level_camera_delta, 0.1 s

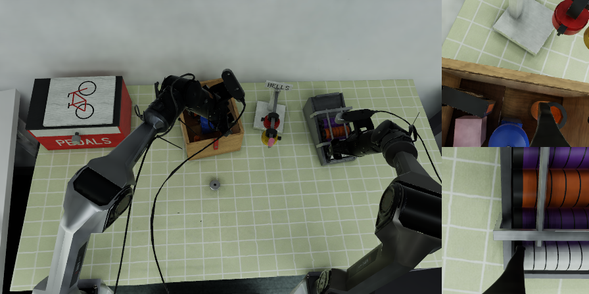R 385 846 389, -5 95 31, 98 -1 18, 75. L 50 767 438, 49 85 21, 40 -1 -92, 36. Camera 909, 4 91 42, 100 -4 0

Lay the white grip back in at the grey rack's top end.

R496517494496500501499 L497494500501499501499
